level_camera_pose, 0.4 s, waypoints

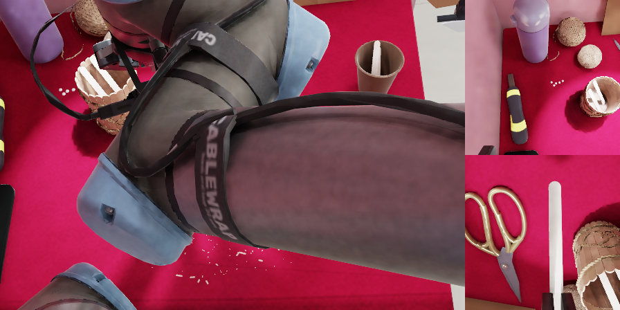R -135 517 447, -14 90 41, -94 0 -33, 8. L -349 291 388, 3 89 45, 100 -3 -2, 87. Camera 700, -7 86 51, 100 8 0
R466629362486590541406500467008 L413573347503589545600497498087

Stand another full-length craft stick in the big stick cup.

R451622368454573551426500433000 L413573347503589545600497498088
